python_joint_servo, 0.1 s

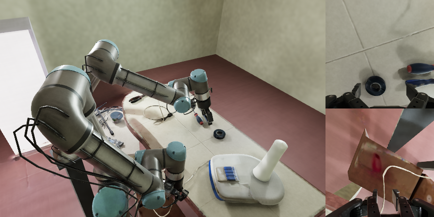R joints 58 -101 156 -143 -92 -52, 268 -292 1, -4 -2 -100, -35 94 0, 32. L joints 51 -54 79 -131 -86 -12, 693 -102 122, 25 -12 -96, 44 90 1, 87. Camera -110 -687 914, 51 62 -60, 78 -63 0
right.servo_j([1.010, -1.757, 2.715, -2.500, -1.608, -0.915])
right.gripper.move(0.032)
left.servo_j([0.882, -0.945, 1.381, -2.279, -1.505, -0.211])
left.gripper.move(0.087)

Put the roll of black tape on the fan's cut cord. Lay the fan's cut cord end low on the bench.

right.servo_j([1.011, -1.757, 2.715, -2.500, -1.608, -0.915])
left.servo_j([0.871, -0.788, 1.191, -2.234, -1.528, -0.172])
